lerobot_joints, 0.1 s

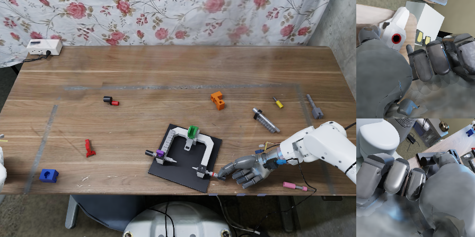R joints -45 -65 -30 -107 59 -63 36, 334 -137 63, -41 91 -9, 4 11 99, 13, tips -47 -143 236, -47 -164 236, -18 -133 140, 0 -134 138, 15 -145 126. L joints 75 65 3 -103 57 49 -53, 353 643 41, -44 26 -86, 47 88 3, 60, tips -69 129 222, -71 201 222, -27 150 121, -12 153 121, 8 162 108. Camera 32 1 866, 55 -1 -84, -1 -100 0
{"right_j1.pos": -44.7, "right_j2.pos": -65.1, "right_j3.pos": -29.9, "right_j4.pos": -107.2, "right_j5.pos": 59.2, "right_j6.pos": -63.0, "right_j7.pos": 35.6, "right_grip.pos": 14, "right_thumb_x.pos": -47.0, "right_thumb_y.pos": -142.6, "right_thumb_z.pos": 235.8, "right_index_x.pos": -46.6, "right_index_y.pos": -164.1, "right_index_z.pos": 235.5, "right_middle_x.pos": -18.1, "right_middle_y.pos": -133.4, "right_middle_z.pos": 139.5, "right_ring_x.pos": 0.3, "right_ring_y.pos": -133.8, "right_ring_z.pos": 137.7, "right_little_x.pos": 15.0, "right_little_y.pos": -144.6, "right_little_z.pos": 125.8, "left_j1.pos": 74.9, "left_j2.pos": 64.5, "left_j3.pos": 2.7, "left_j4.pos": -103.1, "left_j5.pos": 57.1, "left_j6.pos": 49.3, "left_j7.pos": -53.2, "left_grip.pos": 64, "left_thumb_x.pos": -69.1, "left_thumb_y.pos": 129.2, "left_thumb_z.pos": 221.7, "left_index_x.pos": -70.8, "left_index_y.pos": 201.4, "left_index_z.pos": 221.9, "left_middle_x.pos": -27.4, "left_middle_y.pos": 149.7, "left_middle_z.pos": 120.9, "left_ring_x.pos": -11.7, "left_ring_y.pos": 152.8, "left_ring_z.pos": 120.8, "left_little_x.pos": 7.7, "left_little_y.pos": 162.3, "left_little_z.pos": 108.2}

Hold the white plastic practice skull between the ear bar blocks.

{"right_j1.pos": -44.7, "right_j2.pos": -65.1, "right_j3.pos": -29.9, "right_j4.pos": -107.2, "right_j5.pos": 59.2, "right_j6.pos": -63.0, "right_j7.pos": 35.6, "right_grip.pos": 0, "right_thumb_x.pos": -47.0, "right_thumb_y.pos": -142.5, "right_thumb_z.pos": 235.9, "right_index_x.pos": -46.5, "right_index_y.pos": -164.1, "right_index_z.pos": 235.5, "right_middle_x.pos": -18.1, "right_middle_y.pos": -133.5, "right_middle_z.pos": 139.5, "right_ring_x.pos": 0.3, "right_ring_y.pos": -133.8, "right_ring_z.pos": 137.7, "right_little_x.pos": 14.9, "right_little_y.pos": -144.7, "right_little_z.pos": 125.8, "left_j1.pos": 74.7, "left_j2.pos": 63.8, "left_j3.pos": 3.4, "left_j4.pos": -102.1, "left_j5.pos": 57.2, "left_j6.pos": 49.0, "left_j7.pos": -52.2, "left_grip.pos": 66, "left_thumb_x.pos": -69.0, "left_thumb_y.pos": 129.5, "left_thumb_z.pos": 221.7, "left_index_x.pos": -70.6, "left_index_y.pos": 201.0, "left_index_z.pos": 221.9, "left_middle_x.pos": -27.4, "left_middle_y.pos": 149.8, "left_middle_z.pos": 120.8, "left_ring_x.pos": -11.7, "left_ring_y.pos": 152.7, "left_ring_z.pos": 120.9, "left_little_x.pos": 7.7, "left_little_y.pos": 162.3, "left_little_z.pos": 108.2}
